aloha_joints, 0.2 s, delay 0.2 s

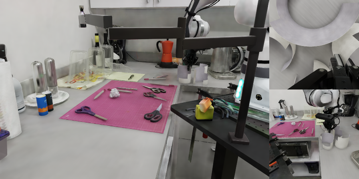R joints -13 36 -1 -116 -1 152 -17, 577 -149 83, 0 -1 -100, -6 100 -1, 4. Camera -506 759 413, 86 -40 -33, -42 -91 0
[-0.229, 0.623, -0.025, -2.019, -0.015, 2.647, -0.295, 0.04]

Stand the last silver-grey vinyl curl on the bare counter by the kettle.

[-0.230, 0.635, -0.022, -2.005, -0.001, 2.643, -0.311, 0.00]
